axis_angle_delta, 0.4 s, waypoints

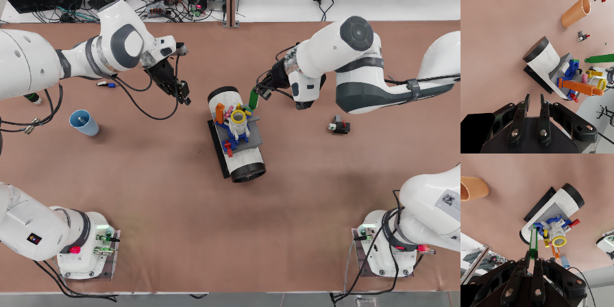R 387 -72 336, 24 45 -86, -87 49 1, 12. L 415 172 224, -23 -41 -88, -43 -77 47, 25. Camera -87 14 1038, 35 0 -94, -1 -100 0

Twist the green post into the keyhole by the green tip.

right position: -0.6 2.2 -1.4; rotation: -0.90 -0.08 0.42 1.0; gripper: 0.0
left position: 0.0 0.0 0.0; rotation: -0.47 0.52 -0.71 0.1; gripper: 2.5
